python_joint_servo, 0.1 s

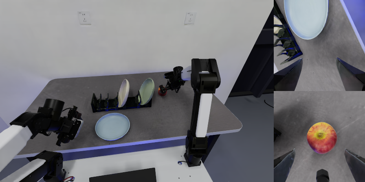R joints -7 109 73 -17 -18 -22, 477 -317 73, 58 22 -78, 34 -94 -1, 88. L joints -17 29 29 -50 6 102, 173 224 121, 54 -29 -79, -66 43 -61, 60. Camera -283 5 627, 81 -11 -58, -14 -99 0
right.servo_j([-0.123, 1.898, 1.266, -0.299, -0.313, -0.381])
right.gripper.move(0.088)
left.servo_j([-0.305, 0.515, 0.500, -0.874, 0.106, 1.788])
left.gripper.move(0.060)

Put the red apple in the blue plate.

right.servo_j([-0.101, 2.007, 1.320, -0.224, -0.289, -0.346])
left.gripper.move(0.061)
